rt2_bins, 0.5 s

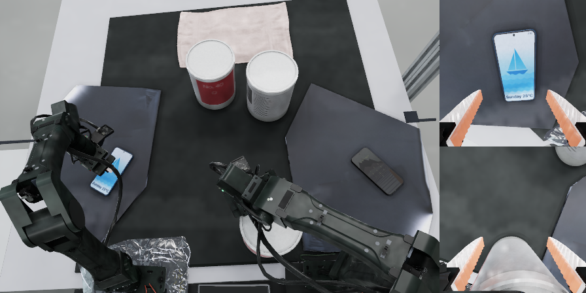R 210 -57 170, 37 10 -92, 41 -91 7, 90. L 335 401 97, 0 1 -100, -58 -82 0, 90. Camera 17 -33 957, 38 7 -92, -2 -100 -8

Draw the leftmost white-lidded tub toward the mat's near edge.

0 118 123 128 128 127 129 0 128 128 128 128 128 128 0
